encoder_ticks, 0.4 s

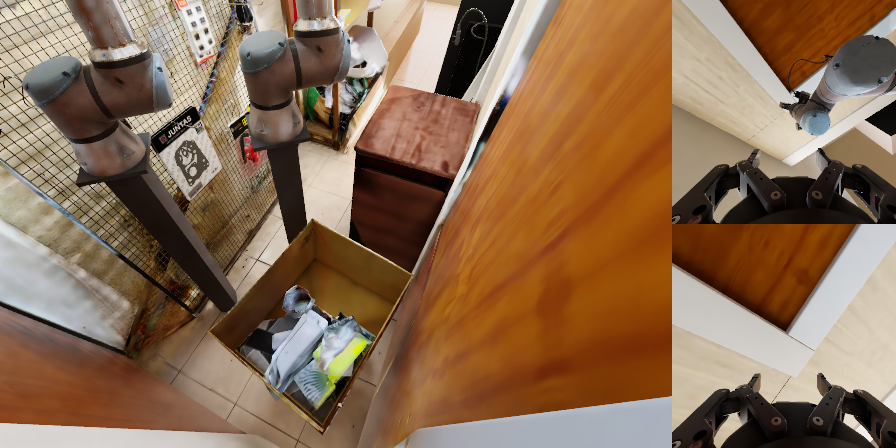R joints -89 -103 48 -144 -25 -14, -186 -593 1244, -38 -91 15, 74 -40 -54, 88. L joints -87 -97 32 -156 -14 -11, -74 -180 1268, -12 -98 16, 59 -20 -78, 88. Camera -752 -154 746, 55 -18 -81, -30 -95 0
1034,872,2590,406,1763,1890,88,1060,943,2412,272,1894,1921,88

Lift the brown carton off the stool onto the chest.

1042,735,2860,667,1562,1870,88,1060,943,2412,272,1894,1920,88
